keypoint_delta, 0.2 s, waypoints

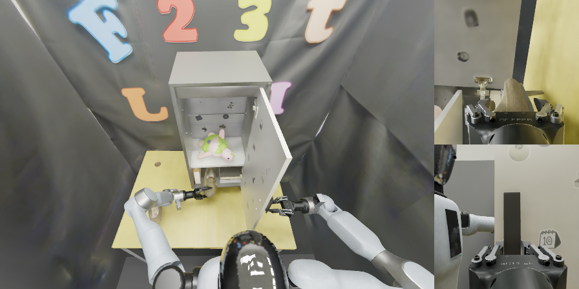R 226 768 320, -98 -17 -8, -8 0 100, 30. L -38 1100 562, 97 10 21, -8 99 -11, 81. Camera 1266, 0 74 67, 100 0 0

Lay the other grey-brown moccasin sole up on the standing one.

R502500503497500533502500473 L494500498499505499500496500
